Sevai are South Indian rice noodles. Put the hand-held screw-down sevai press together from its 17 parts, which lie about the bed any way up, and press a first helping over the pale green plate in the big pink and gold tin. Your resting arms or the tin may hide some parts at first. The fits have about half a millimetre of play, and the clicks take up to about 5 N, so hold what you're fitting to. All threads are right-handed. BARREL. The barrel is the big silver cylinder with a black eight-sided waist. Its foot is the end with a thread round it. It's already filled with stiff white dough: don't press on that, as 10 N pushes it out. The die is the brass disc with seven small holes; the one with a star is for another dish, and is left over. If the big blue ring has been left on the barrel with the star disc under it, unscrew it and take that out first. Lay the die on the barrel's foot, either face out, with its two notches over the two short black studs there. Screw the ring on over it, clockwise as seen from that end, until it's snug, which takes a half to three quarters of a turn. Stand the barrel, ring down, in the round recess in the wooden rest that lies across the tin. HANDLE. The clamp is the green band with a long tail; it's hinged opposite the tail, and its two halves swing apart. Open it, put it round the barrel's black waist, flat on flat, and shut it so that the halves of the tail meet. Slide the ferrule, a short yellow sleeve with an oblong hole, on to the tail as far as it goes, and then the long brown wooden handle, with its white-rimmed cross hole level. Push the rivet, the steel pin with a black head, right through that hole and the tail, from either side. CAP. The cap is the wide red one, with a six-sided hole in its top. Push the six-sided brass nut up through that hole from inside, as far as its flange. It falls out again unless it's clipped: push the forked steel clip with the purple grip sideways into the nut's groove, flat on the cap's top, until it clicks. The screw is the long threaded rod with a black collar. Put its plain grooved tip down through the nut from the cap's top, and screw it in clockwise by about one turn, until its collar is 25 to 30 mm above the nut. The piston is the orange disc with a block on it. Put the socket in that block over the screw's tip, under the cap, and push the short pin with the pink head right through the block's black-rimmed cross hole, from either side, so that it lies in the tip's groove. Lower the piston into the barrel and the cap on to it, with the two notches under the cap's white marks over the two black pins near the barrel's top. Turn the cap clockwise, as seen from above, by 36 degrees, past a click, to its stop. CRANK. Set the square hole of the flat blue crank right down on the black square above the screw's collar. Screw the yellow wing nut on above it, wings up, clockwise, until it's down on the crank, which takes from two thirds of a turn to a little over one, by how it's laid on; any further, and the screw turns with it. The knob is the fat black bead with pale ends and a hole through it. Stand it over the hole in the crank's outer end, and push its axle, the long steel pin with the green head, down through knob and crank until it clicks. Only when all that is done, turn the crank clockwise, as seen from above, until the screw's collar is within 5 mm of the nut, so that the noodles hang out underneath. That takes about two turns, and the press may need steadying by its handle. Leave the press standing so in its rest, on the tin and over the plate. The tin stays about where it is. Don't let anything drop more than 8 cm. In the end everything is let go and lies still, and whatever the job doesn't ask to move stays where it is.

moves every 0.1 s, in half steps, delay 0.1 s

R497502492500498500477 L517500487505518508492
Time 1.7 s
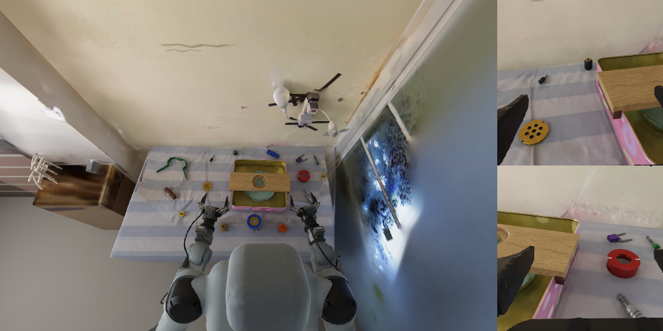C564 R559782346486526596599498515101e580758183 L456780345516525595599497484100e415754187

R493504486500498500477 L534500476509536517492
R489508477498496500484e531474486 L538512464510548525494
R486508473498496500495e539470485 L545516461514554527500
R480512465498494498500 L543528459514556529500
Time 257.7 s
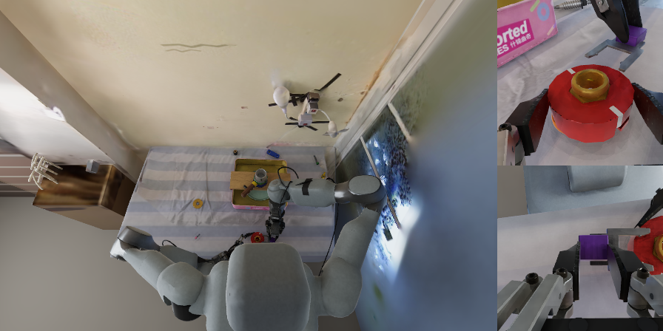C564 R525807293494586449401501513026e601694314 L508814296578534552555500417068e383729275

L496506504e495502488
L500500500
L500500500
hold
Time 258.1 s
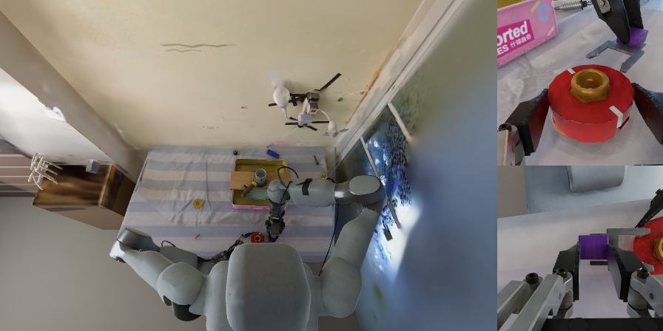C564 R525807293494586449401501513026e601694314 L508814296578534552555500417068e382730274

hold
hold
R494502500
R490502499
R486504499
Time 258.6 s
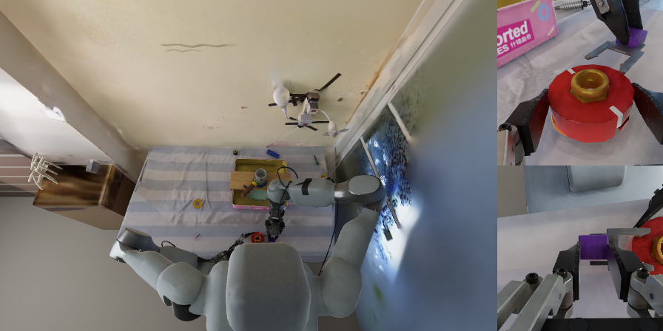C564 R524808293494586449401501513026e600695314 L508814296578534552556500417068e382730274

R490504499
R490504499
R490506501
R490506499
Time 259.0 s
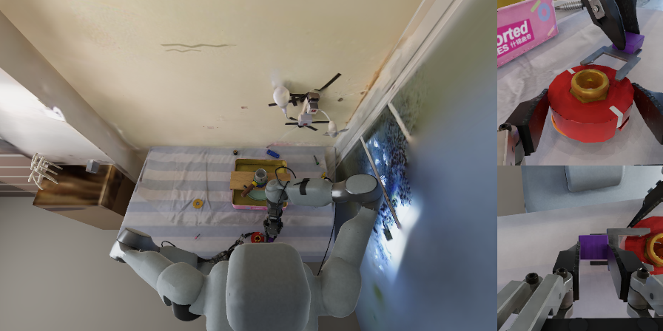C564 R522808293494586449401501513026e599695315 L508814296578534552556500417068e382730274

R496504498
Re494494504
Re494494504
hold
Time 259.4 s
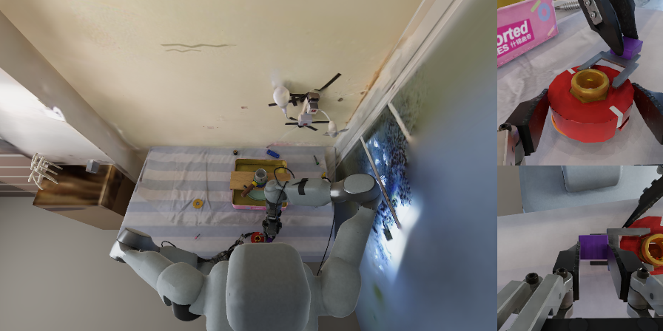C564 R521809293494586449401501513026e597695315 L508814296578534552556500417068e382730274

R500500500
R500502500
R502506500
R502506500
R500506498
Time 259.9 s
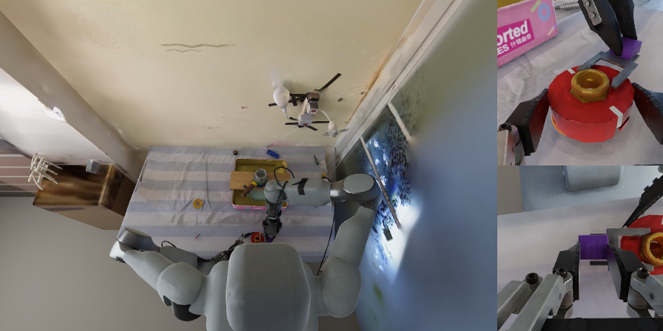C564 R521809293494586449401501513026e597695316 L508814296578534552556500417068e382730274

R498506498
R498504498
R500500500
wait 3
R496500500
R492500501
R490500501
R490500503
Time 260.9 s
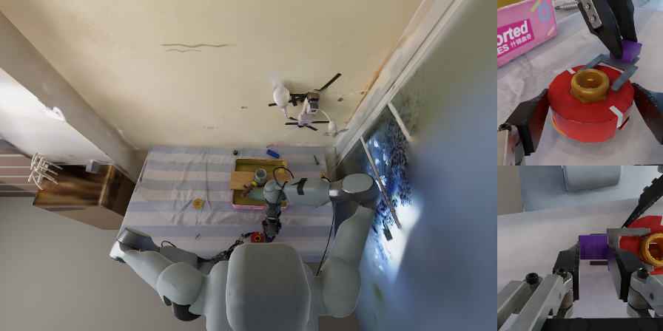C564 R520809293494586449401501513026e596695316 L508814296578534552556500417068e382730274

R490500503
R488500501
R488500501
R488500501
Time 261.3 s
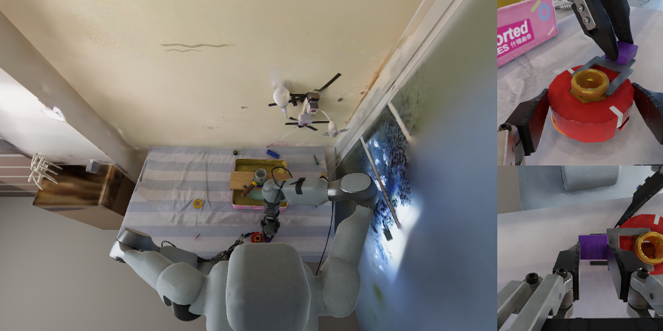C564 R519809293494586449401501513026e595695317 L508814296578534552556500417068e382730274

R486500499
R484500499
R480500501
R500500500500500500490
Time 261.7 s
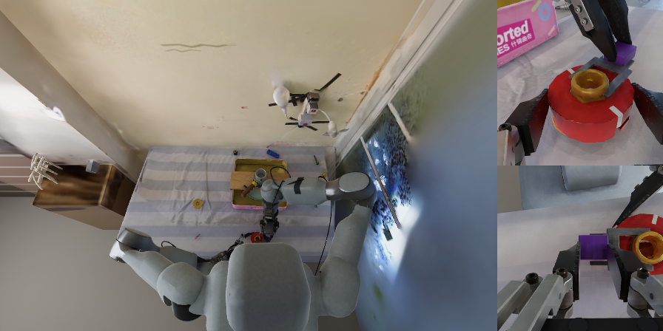C564 R518809294495586449401502513026e594695317 L508814296578534552556500417068e382730274

R500500500
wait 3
R498500502
R494500502
R492500501
R490500501
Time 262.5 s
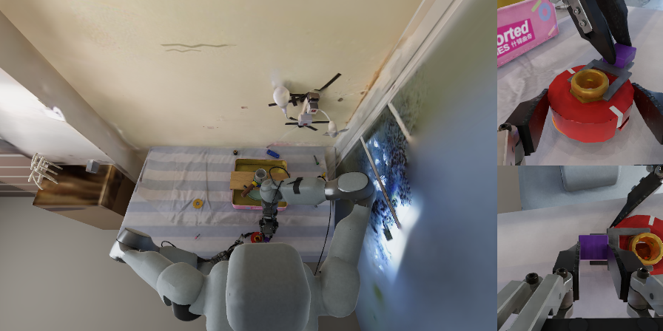C564 R518809293496586449401502512026e593696318 L508814296578534552556500417068e382730274

R488500503
R488500503
R488500501
R488500501
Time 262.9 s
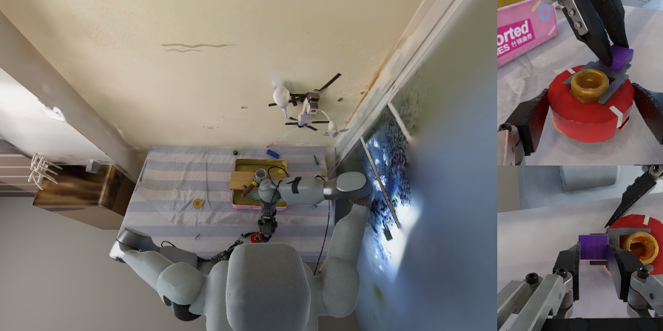C564 R516809294496586449401502512026e592696318 L508814296578534552556500417068e382730274

R488500501
R488500501
R492500501
R494500502
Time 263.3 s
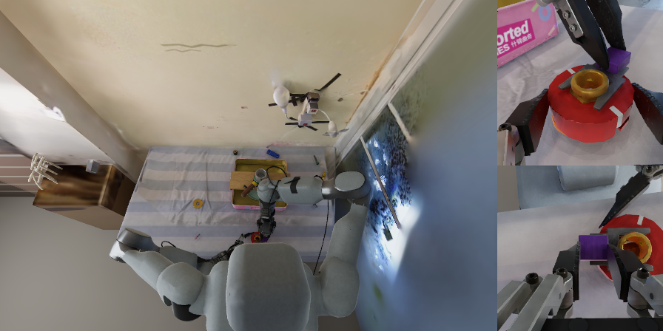C564 R515809294496586449401502512026e591696319 L508814296578534552556500417068e382730274

R494500502
R494500502
R494500500
R494500500
R494500502
R494500502
R494500500500500502514
R494500500500500502507
R494500500
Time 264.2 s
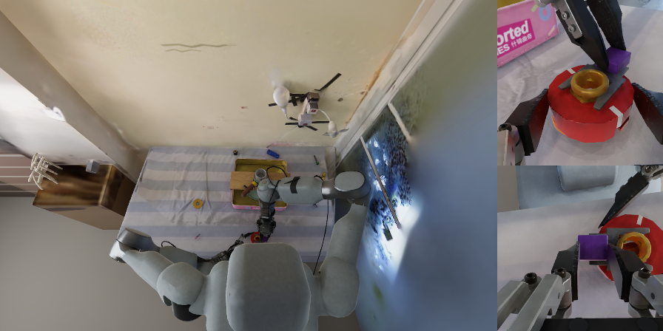C564 R514809294495586449401502513033e590696319 L508814296578534552556500417068e382730274

R500500500
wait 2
R503484508
R507466516
R528456532514496501500
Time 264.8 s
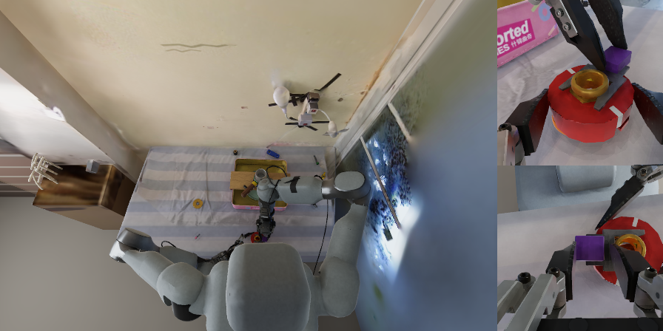C564 R514808294495586448401502512033e592695318 L508814296578534552556500417068e382730274

R550456537526492504500
R578476539540486509500
R597500542553482511500
R608508535555480512500
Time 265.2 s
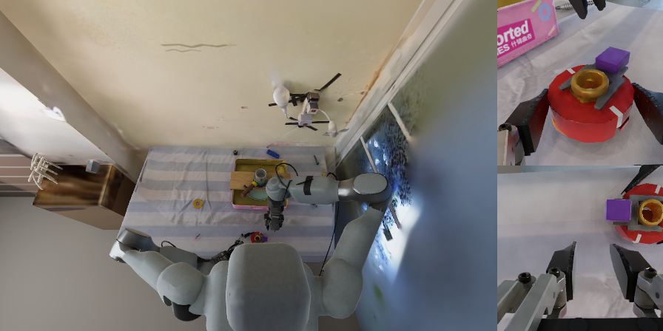C564 R526803305494595471400495504033e605686310 L508814296578534552556500417068e382730274

R604506529553478511500
R604506529553480511500
R602508527553480511500
R603510525553480513500
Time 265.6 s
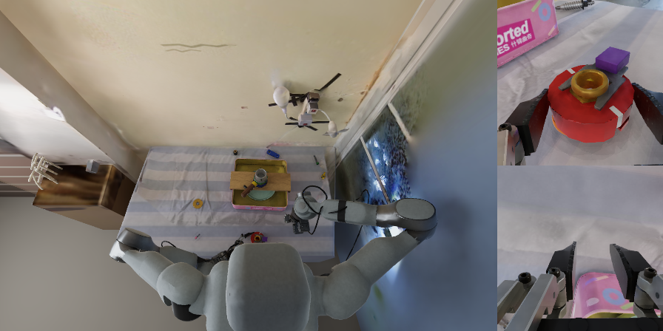C564 R551804318486597518402489482033e632687279 L508814296578534552556500417068e382730274

R600510527551482513500
R606512531555482514500
R614514535557482514500e517548267
R620520536557482512500e495536305
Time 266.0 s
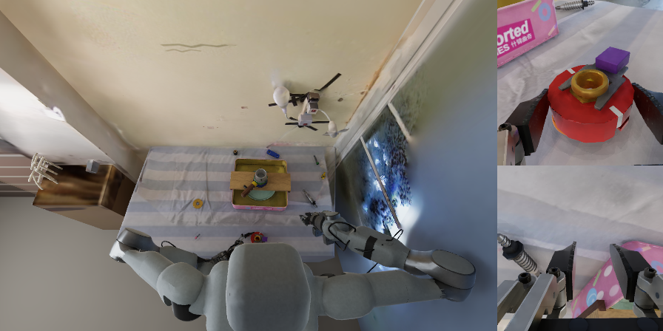C564 R568804327472582550407490463033e644694241 L508814296578534552556500417068e382730274

R626524532555482510500e486520369
R605526519540488507500e492506441
R581524513526494504500
R542512509514498501500
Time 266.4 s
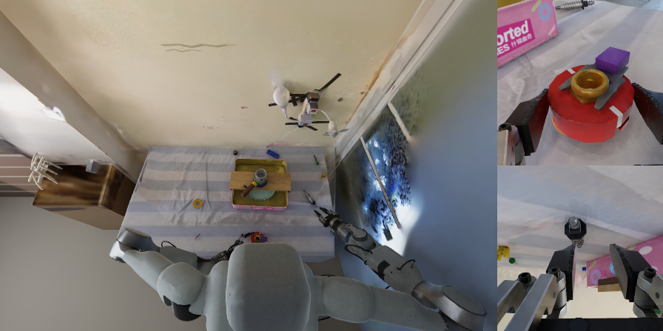C564 R586806334460559570413498451033e644697222 L508814296578534552556500417068e382730274

R520512497
hold
hold
hold
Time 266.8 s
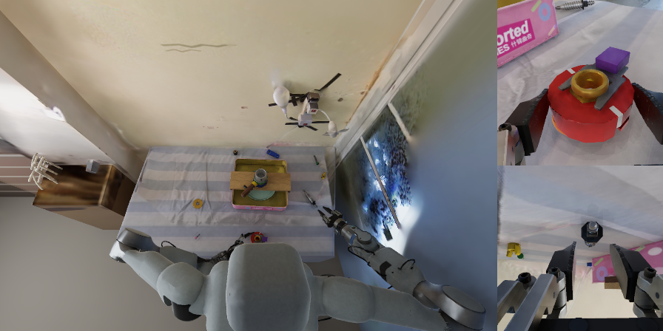C564 R589808334460559571413500451033e644697226 L508814296578534552556500417068e382730274

R491512511
R484522525
R480528533
R482530533500496498500
R484528527
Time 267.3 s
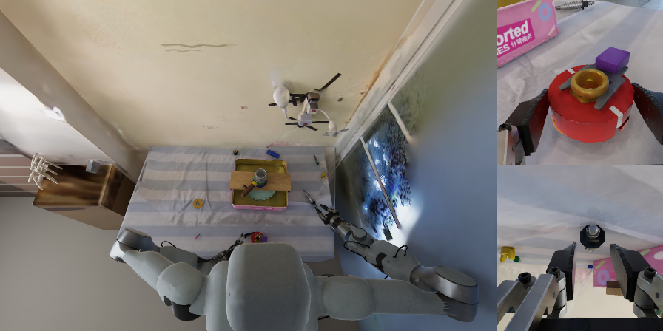C564 R585812340460558571413500451033e645695240 L508814296578534552556500417068e382730274

R489528521
R495518510
R500508500
R502502498
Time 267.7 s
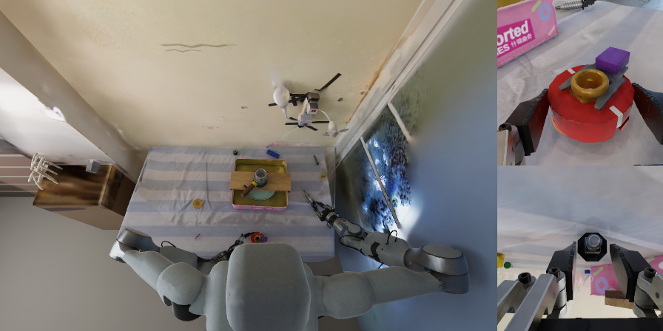C564 R583816343459559570413500450033e644693253 L508814296578534552556500417068e382730274

hold
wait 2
R500500500500502500467
R500500500500502500467
R498500500500500502479
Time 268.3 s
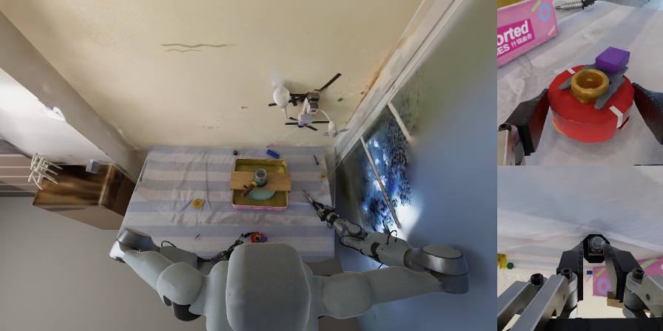C564 R583816343460559571413500451013e644693253 L508814296578534552556500417068e382730274

R498500500500500500488
R500500500500500500487
R500500500500500500487
hold
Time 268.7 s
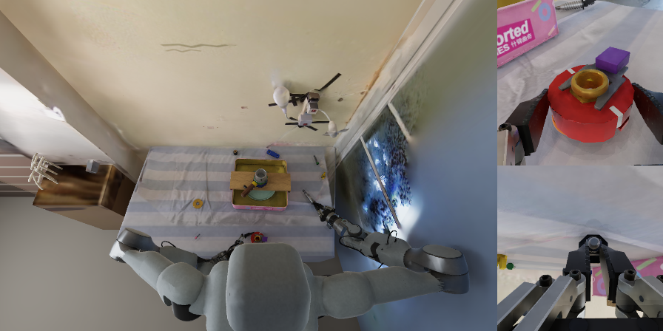C564 R583816343460559571413500451013e644693252 L508814296578534552556500417068e382730274

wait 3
R500490500
R500478500
R500470502
R498466506
R478438495490504499490
